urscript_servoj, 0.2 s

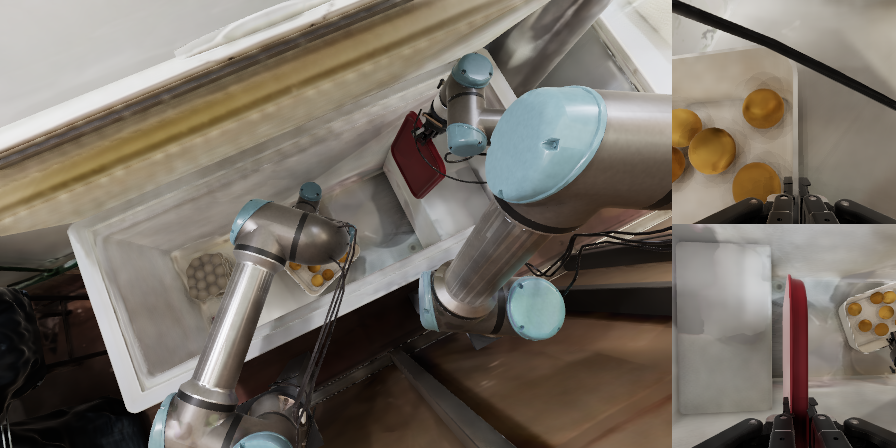R joints 60 -67 128 -148 -85 -29, 455 -396 581, 0 10 -100, 7 99 10, 12. L joints 48 7 68 -141 -89 31, 450 39 83, -28 32 -91, 94 27 -20, 6. Camera 201 27 1551, 16 -9 -98, -48 -88 0
servoj([1.0475, -1.1733, 2.2367, -2.5842, -1.4904, -0.5037]) # right
rq_move(220) # right
servoj([0.8320, 0.1290, 1.1942, -2.4574, -1.5484, 0.5450]) # left
rq_move(238) # left

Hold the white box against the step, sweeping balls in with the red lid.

rq_move(255) # right
servoj([0.8317, 0.1369, 1.1821, -2.4559, -1.5492, 0.5442]) # left
rq_move(255) # left
